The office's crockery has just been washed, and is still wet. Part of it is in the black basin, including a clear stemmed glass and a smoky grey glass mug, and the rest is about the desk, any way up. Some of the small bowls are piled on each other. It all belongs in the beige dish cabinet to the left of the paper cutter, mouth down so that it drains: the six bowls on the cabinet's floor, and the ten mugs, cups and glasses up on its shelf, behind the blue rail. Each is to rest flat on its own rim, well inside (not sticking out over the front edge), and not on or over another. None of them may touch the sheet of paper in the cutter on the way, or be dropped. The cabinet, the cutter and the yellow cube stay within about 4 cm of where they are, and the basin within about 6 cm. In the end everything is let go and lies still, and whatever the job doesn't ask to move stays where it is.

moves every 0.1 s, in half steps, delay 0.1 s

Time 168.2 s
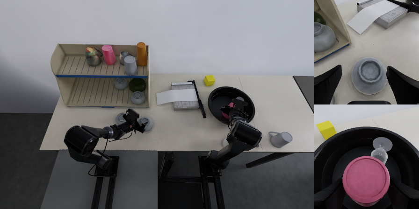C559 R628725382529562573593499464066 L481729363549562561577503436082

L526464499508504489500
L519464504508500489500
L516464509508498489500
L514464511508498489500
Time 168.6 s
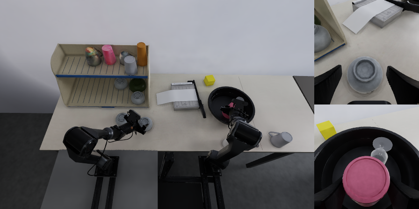C559 R628725382529562573593499464066 L483729361550562560575502434082

L514464515508498489500
L514464515510498487500
L515464516510498487500
L514468515508498489500
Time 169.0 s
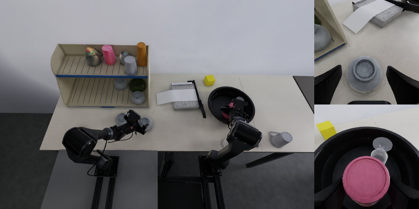C559 R628725382529562573593499464066 L483729361550562560575502434082

L512474511507500490500
L508482509505500494500
L505490506
L502496504
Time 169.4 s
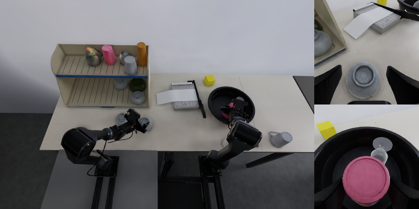C559 R628725382529562573593499464066 L484725362553558562576501435082

hold
hold
hold
R486486505500498497490 L505520504
R474472511501494496490 L508538509
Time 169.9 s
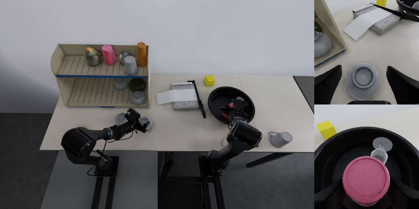C559 R628725382529562573593499464066 L485725362553557562576501435082

R458456516502490494490 L509552512
R449448519502488494490 L506558512
R440448518501486496490 L504556508
R437450515499484494490 L502554504
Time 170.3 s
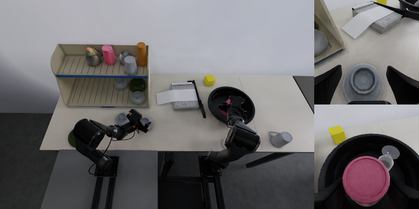C559 R621718385526560576595496470066 L487732365554557562576500435082

R430458510500484497490 L500546503
R426464510500482497490 L500540503
R421476506498480499490 L499532502
R419484505496480499490 L500528500
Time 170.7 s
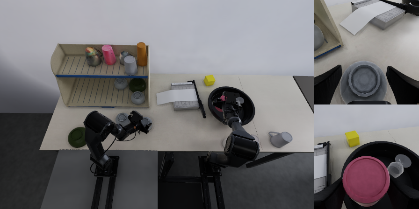C559 R609710388519559578598494480066 L487738366554557562576500435082

R416496503494478501490 L500518500
R416504503494478501490 L498512499
R416512500493476502490 L498508499
R414516499493476502490 L497508498
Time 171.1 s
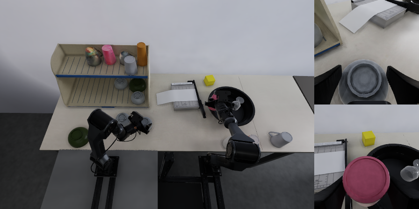C559 R595709389509561579600493494066 L488740366554557562576500435082

R415520494493476502490 L497510498498500503460
R414522491494478505490 L497510498498500503460
R416524490494478505490 L497508498498500503460
R415526487494478505490 L497506498499500502460
